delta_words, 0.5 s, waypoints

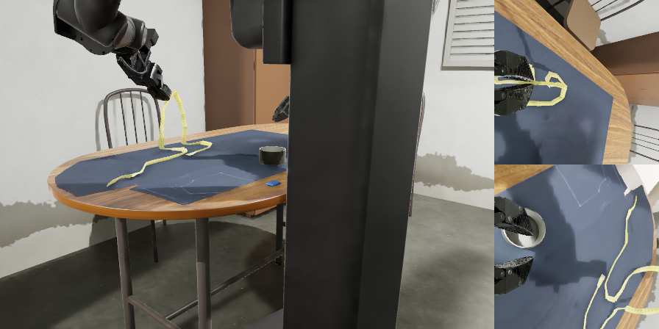R 98 187 1312, -62 78 -9, -14 0 99, 32. L -277 122 1351, 24 61 75, 95 1 -32, 3. Camera 329, 0 25 97, 100 0 0

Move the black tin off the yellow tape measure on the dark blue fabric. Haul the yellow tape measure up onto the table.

R right 0 open 1 L left 36 down 125 near 63 tipaway 3 ccw 10 tipright 2 close 3
